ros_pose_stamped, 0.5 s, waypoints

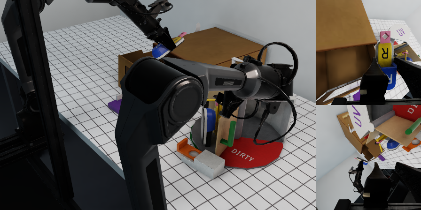R 335 -125 238, 31 80 -51, -67 -19 -71, 46. L 410 186 232, 56 -37 -74, -29 -92 25, 45. Camera -207 -587 626, 51 68 -53, 80 -60 0
right_pose: {position: {x: 0.3352, y: -0.1251, z: 0.2380}, orientation: {x: -0.771, y: 0.401, z: 0.055, w: 0.492}}
right_gripper: {position: 0.0463}
left_pose: {position: {x: 0.4101, y: 0.1857, z: 0.2324}, orientation: {x: 0.927, y: -0.099, z: 0.320, w: 0.168}}
left_gripper: {position: 0.0452}

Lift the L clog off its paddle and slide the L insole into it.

right_pose: {position: {x: 0.3306, y: -0.1072, z: 0.2252}, orientation: {x: -0.897, y: 0.146, z: -0.054, w: 0.413}}
right_gripper: {position: 0.0473}
left_pose: {position: {x: 0.4318, y: 0.3040, z: 0.1850}, orientation: {x: 0.944, y: -0.242, z: 0.215, w: 0.064}}
left_gripper: {position: 0.0000}
